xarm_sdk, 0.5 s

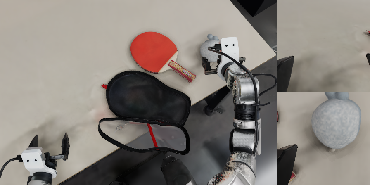R 309 -416 79, 65 -32 -69, -43 -90 0, 81. L 362 139 84, 81 -50 -31, -49 -86 11, 82. Camera 110 3 844, 29 -18 -94, -54 -84 0
right.set_servo_cartesian([308.9, -416.1, 78.8, 179.7, -46.7, -25.6])
right.set_gripper_position(836)
left.set_servo_cartesian([362.4, 138.9, 84.4, 159.7, -70.7, -10.6])
left.set_gripper_position(850)

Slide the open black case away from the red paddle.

right.set_servo_cartesian([291.9, -335.0, 89.0, 181.8, -50.0, 2.8])
right.set_gripper_position(571)
left.set_servo_cartesian([362.4, 138.9, 84.5, 159.7, -70.7, -10.6])
